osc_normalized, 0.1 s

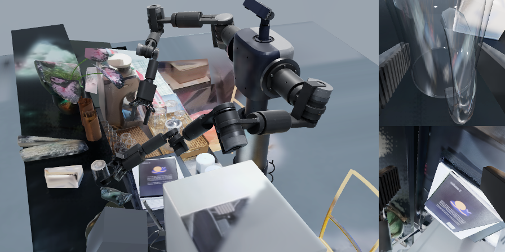R 536 -136 287, 43 48 -77, -79 -21 -58, 73. L 757 152 260, 82 -16 -54, -16 -99 4, 60. Camera 868 1475 1382, -28 -78 -56, -94 34 0

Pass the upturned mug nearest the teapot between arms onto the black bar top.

[0.000, 0.000, 0.000, 0.000, 0.000, 0.000, -1.00, 0.014, 0.182, 0.021, 0.001, -0.030, 0.149, -0.11]
